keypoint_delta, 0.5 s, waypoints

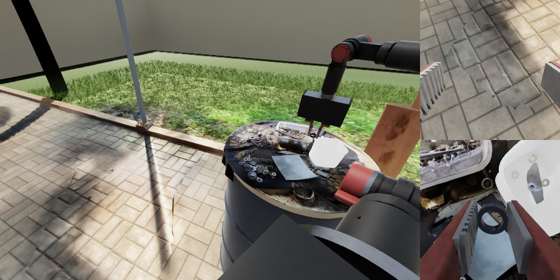R 400 363 593, 12 98 14, 78 0 -62, 21. L -627 907 76, -49 67 56, 77 3 64, 70. Base. Head -40 33. Camera 483, 0 56 83, 100 -1 0

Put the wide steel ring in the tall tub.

R585506507489505456453505479 L500500500500500500500500500 B500500500 E501500
